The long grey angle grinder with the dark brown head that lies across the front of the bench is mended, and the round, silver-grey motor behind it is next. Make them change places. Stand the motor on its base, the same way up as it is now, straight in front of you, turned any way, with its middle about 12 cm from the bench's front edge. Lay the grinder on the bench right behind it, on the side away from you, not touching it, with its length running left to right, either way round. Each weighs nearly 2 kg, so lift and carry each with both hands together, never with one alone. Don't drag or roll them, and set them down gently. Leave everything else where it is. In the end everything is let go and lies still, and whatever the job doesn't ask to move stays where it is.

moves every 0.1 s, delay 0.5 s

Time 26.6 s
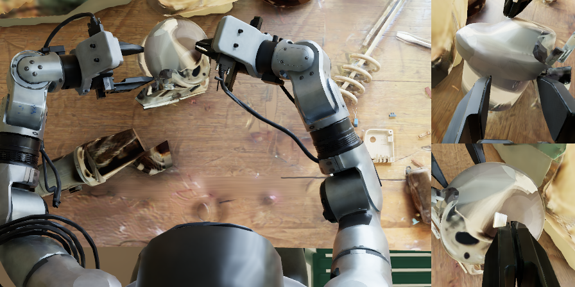C584 R494696304417547529531496595000e548672246 L477699297584549521525499403041e436668241

R505511496495501497500 L498503500
R504508497495501497500 L498503500
R503506498495501497500 L498503500
R502503499496501498500 L499503500
R504501498497501498500 L499502500
R506499498497501498500 L500502500
R510497497 L500502500
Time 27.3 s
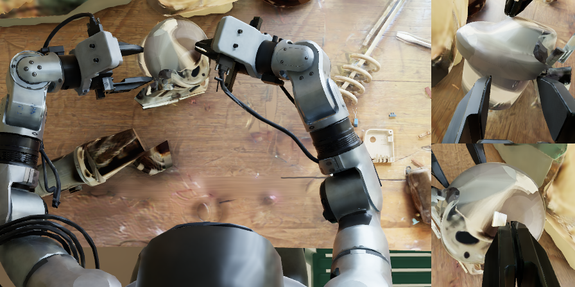C584 R494696304417547529531496595000e548672246 L477699297584549522525499403041e436668241

R514498498 L501502499
R522495500500503499500 L501502497
R527492500502504499500 L502500496
R528496502502504499500 L502500497
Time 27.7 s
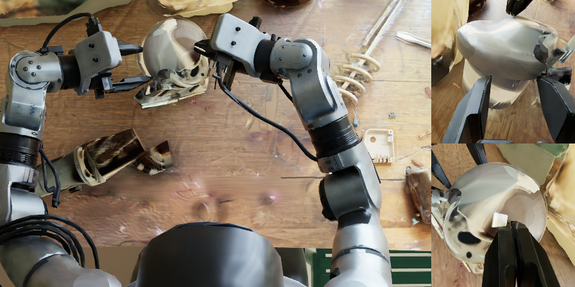C584 R493695303417549527531499595000e548672247 L476699297584550522526499403041e436668241

R526501504502503499500 L502500497
R522514509502503499500 L502499498
R521524512502504499500
R516530513501504498500
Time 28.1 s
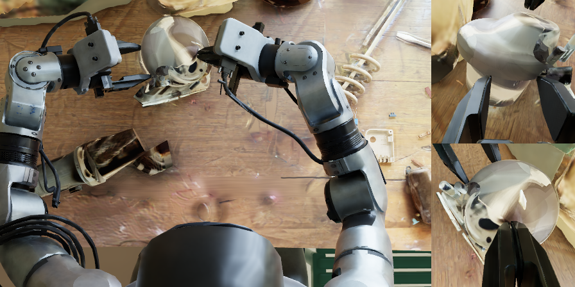C584 R496695300417550523528502596000e550672246 L476700298583551524528500404041e436668241

R513531513501504498500
R508528511501503497500
R505525510502503497500
R505518509502503497500
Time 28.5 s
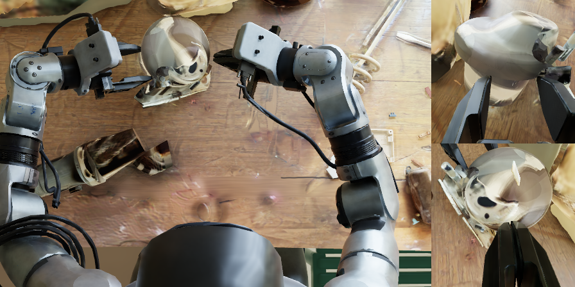C584 R501696300416549523528502596000e553673244 L476700297583551523527499404041e436668241

R506514508502503497500
R508508507502503497500
R508504506502503497500
R509502506502503497500
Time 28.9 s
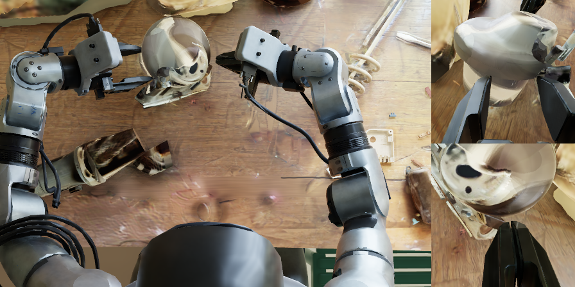C584 R502706301416549523528503596000e550673245 L476700297583551522527499404041e436668241

R508501506501503497500
R509502505501503497500
R509502505501503497500
R506501504
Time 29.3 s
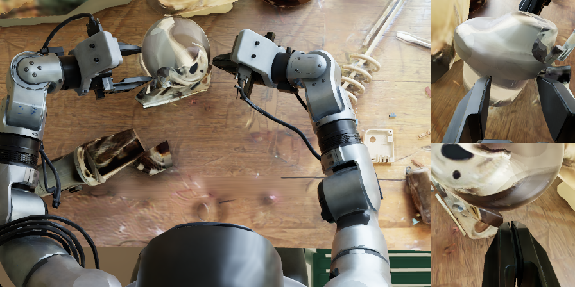C584 R501710302416549523528503596000e547673246 L476700297583551522527499404041e436668241

R505502503
R503501502
R502500501
hold
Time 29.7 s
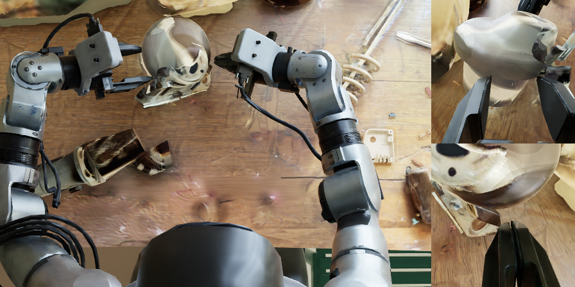C584 R501710303417550525530502596000e547673246 L476700297583551522527499404041e436668241

hold
hold
hold
L499501500
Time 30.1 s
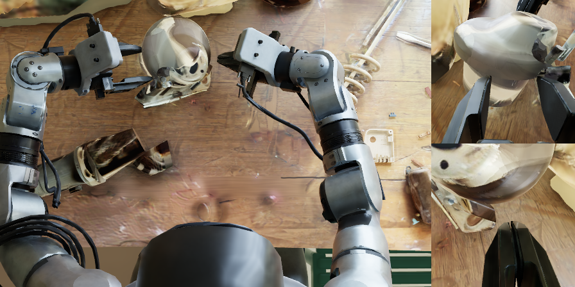C584 R503711303418551526531501595000e548672246 L476700297583551522527499404041e436668241

R499500501 L498501501
R497500501500501500500 L496503502
R496500501500502500500 L493505503500498500500
R494499500 L491508504500497501500
R493499500500502501500 L490509504499496502500
R493500499500503500500 L490510503499496502500
